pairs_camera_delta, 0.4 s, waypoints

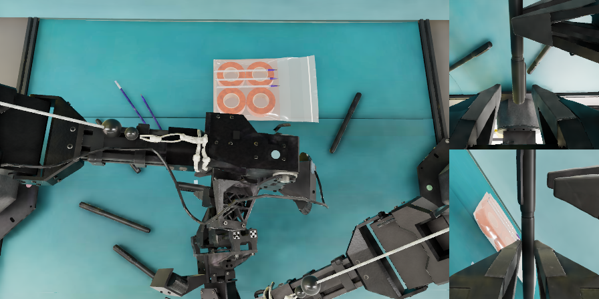R -10 80 708, -9 -97 22, 48 -24 -84, 9. L -34 56 666, -51 23 83, -6 95 -30, 25. Camera 801, 0 -30 -95

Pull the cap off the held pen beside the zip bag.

R: position x=+0 y=-1 z=-3 rotation rx=-0.2 ry=-0.3 rz=+0.2 grip=-9 | L: position x=-17 y=+6 z=+17 rotation rx=+0.0 ry=+0.4 rz=-0.3 grip=+2
